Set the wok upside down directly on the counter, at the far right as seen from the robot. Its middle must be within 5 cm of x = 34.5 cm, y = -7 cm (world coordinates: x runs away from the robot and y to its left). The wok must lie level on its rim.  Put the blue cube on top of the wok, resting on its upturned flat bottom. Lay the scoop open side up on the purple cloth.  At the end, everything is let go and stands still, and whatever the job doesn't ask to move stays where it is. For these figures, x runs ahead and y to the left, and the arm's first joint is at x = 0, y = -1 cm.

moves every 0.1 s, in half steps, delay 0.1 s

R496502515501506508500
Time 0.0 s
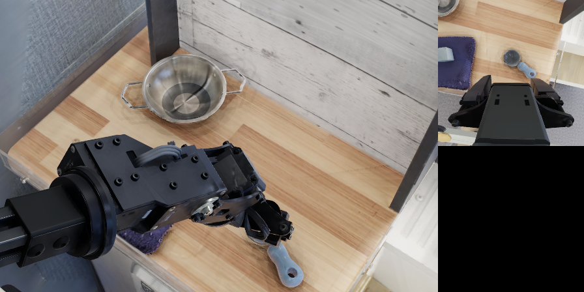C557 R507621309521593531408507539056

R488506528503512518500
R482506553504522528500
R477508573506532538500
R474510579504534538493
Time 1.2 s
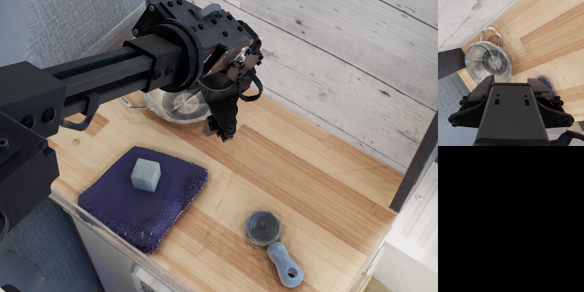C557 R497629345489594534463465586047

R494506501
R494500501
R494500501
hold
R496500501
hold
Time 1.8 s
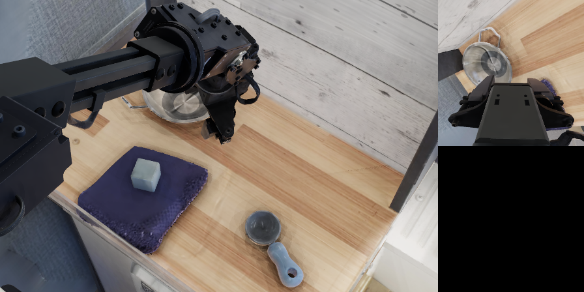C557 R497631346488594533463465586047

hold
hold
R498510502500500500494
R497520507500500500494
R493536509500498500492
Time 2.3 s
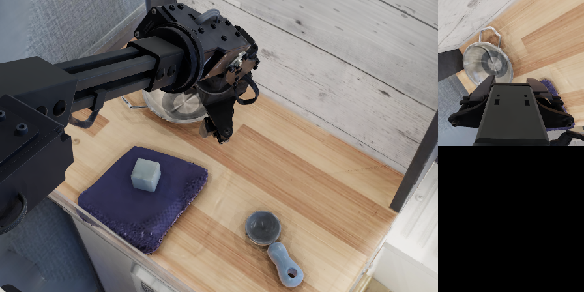C557 R496631347488593533463465586043

R492548511500498502494
R493542509498500500495
R495532505
R496516503500498500464
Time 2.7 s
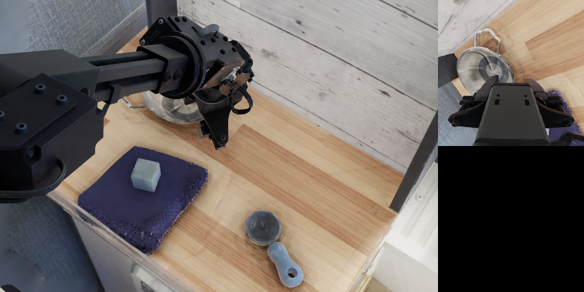C557 R496639350488593534464464586036

R498506498500498500465
R500502498500498500480
hold
hold
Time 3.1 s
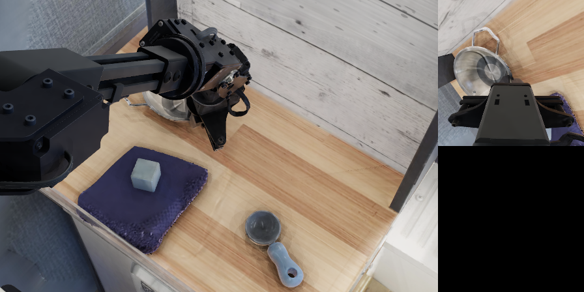C557 R495640350487593534464463586005

hold
R502488498
R504478497
R507460495
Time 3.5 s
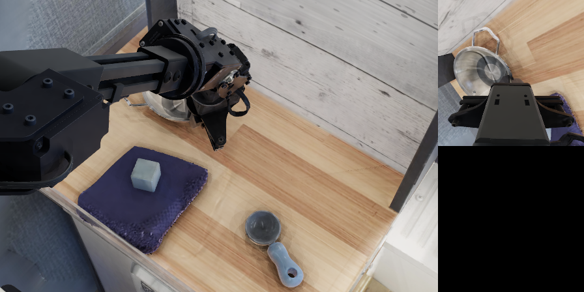C557 R495640350487593534463464586005

R509446492
R512448498
R516458499
R512476498
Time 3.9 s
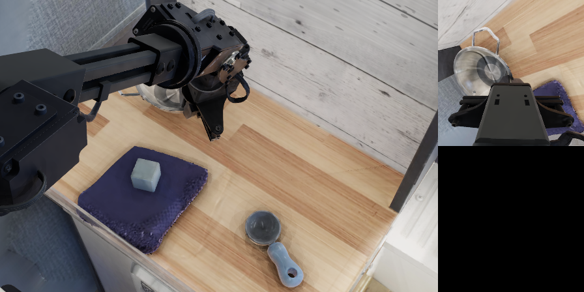C557 R494633349484593533463464586005

R510486500
R508490501
R508492501
R508492501
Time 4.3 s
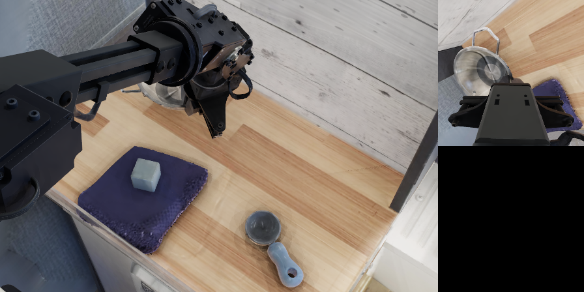C557 R494632349485593533463464586005

R506492501
R502496500
hold
hold
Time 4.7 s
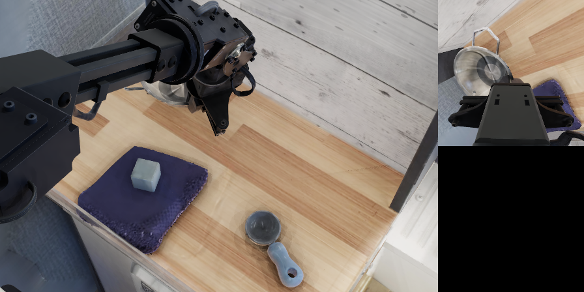C557 R495631349485593533463464586005

hold
R506494499507496491496
R510486496515490481496
R517476493525482466496
R522472488530478457496
R522472486527478451496
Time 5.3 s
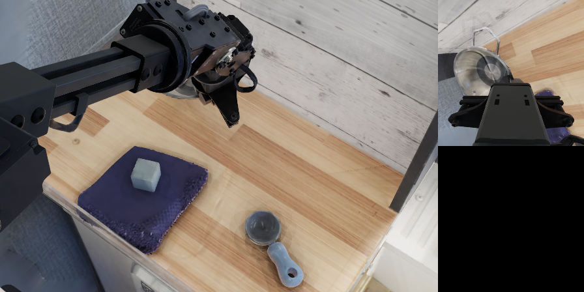C557 R499626349500589545447461576005

R524474486524480448496
R522478486517478445496
R522484484512482445496
R526488484507484442496
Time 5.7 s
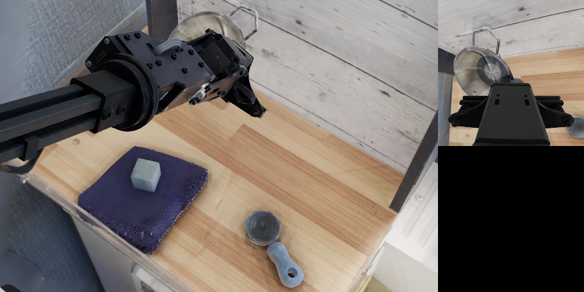C557 R506620347525575561422478559005

R526490486503486441496
R522494486494486440496
R520498487488488439496
R524502484485494442496
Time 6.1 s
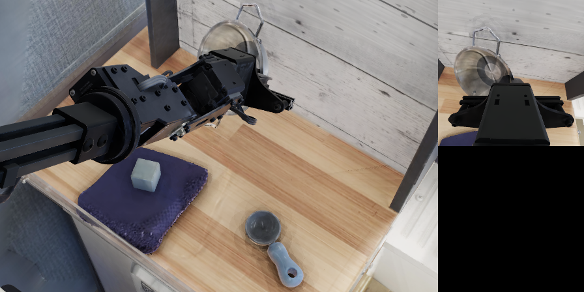C557 R513616344550557565415517550005

R520504487481494442496
R518508487475496445496
R518510487471498448496
R520512487469502448496
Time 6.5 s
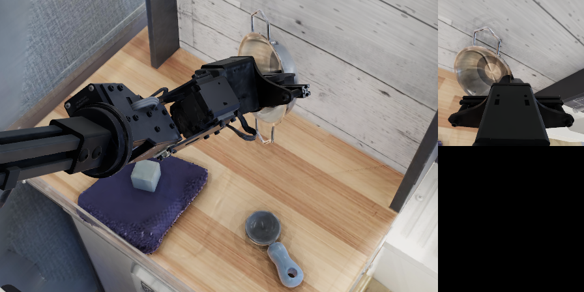C557 R519612342570538561431559542005

R520514485465506449496
R520520487462508451496
R522520486460510452496
R524530484457512456496
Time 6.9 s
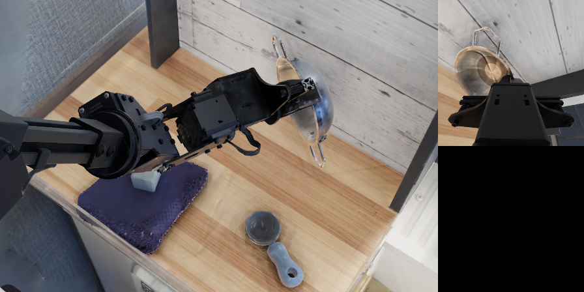C557 R524612339584521550463589526005

R526538484453514459496
R521534491463514471496
R515526494477510481496
R506514497488504490496
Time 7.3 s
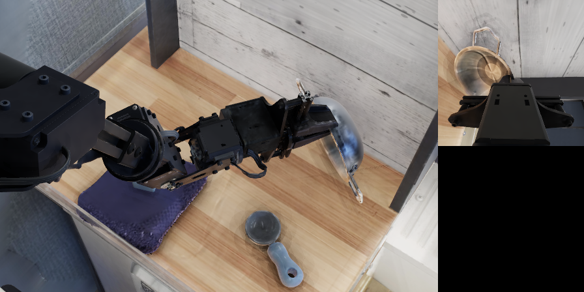C557 R529619336592511538488599501005

R500506500495502497496
hold
hold
hold
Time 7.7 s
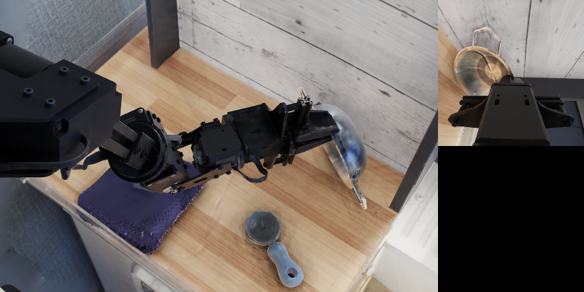C557 R529620336593510536490599497005

R495508497498502498508
R491516495
R477524494
R466532491496498503500
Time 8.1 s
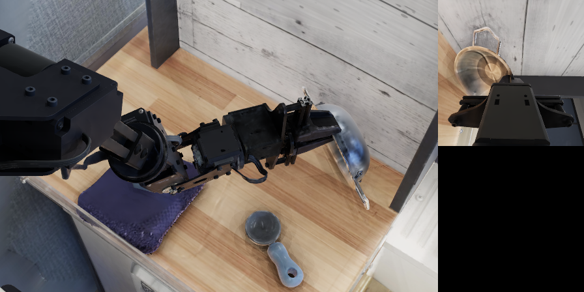C557 R529620335594507535493600499005

R460532488495498507500
R459530484495498509500
R459536484492498515500
R457540483489498520500
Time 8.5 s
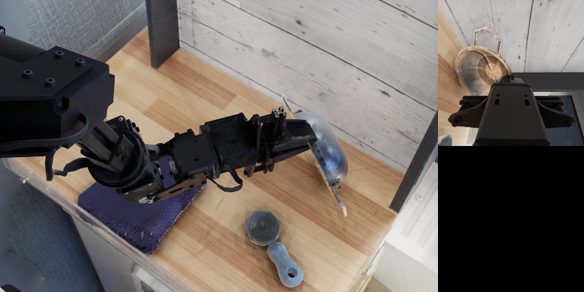C557 R523622334594506535493600500006

R465538485486498527514
R474534490485496531511
R484524488486498527520
R489510492489500522514
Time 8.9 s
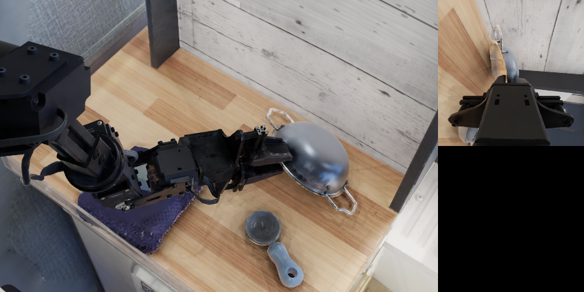C557 R518629332590526534475597492020

R489512492491500522518
R491516491491500522511
R492522491490500524515
R493522493490500524510
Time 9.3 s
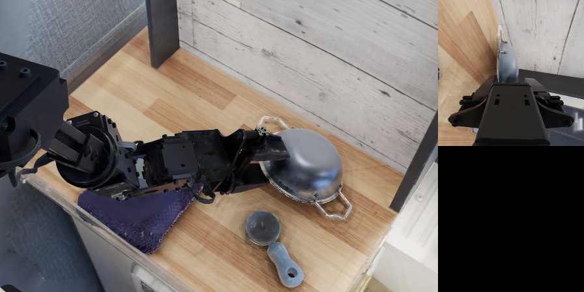C557 R516632332584542533460591485042

R497518492493500519509
R499512496496500513505
R500506498497500507500
hold
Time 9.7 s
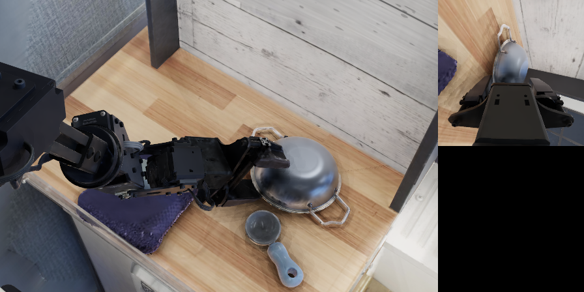C557 R515636331579554530450584480053

hold
hold
R491502493
R480502489
R463498484507500505500
